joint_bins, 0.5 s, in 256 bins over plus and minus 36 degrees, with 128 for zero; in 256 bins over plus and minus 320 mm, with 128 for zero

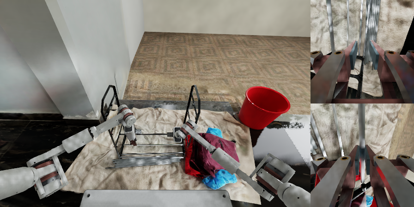R joints 136 -87 -143 -56 13 63 -45, 680 -126 158, 55 -2 -84, 84 1 55, 9. L joints -119 -88 148 -80 -24 89 28, 582 129 227, 7 -6 -100, -99 -10 -6, 23. Torso joints 84. Base. Camera 113 1 1029, 71 0 -71, 0 -100 0

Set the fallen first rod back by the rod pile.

128 128 128 128 128 128 128 19 144 108 110 208 166 66 171 78 128 128 128 128
